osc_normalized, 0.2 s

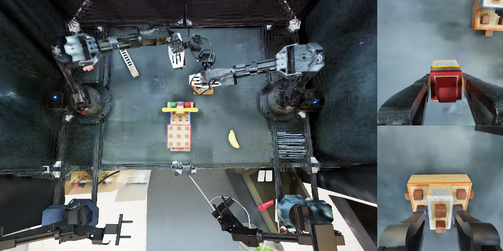R 79 -90 59, 27 2 -96, 0 100 3, 31. L 161 18 128, 2 -24 -97, -100 -9 0, 30. Camera -310 -5 1035, 19 -1 -98, -1 -100 1

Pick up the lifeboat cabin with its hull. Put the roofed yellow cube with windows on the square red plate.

[0.015, -0.006, -0.005, -0.004, -0.003, -0.004, 0.40, -0.215, 0.080, 0.148, 0.009, -0.004, -0.026, 0.41]
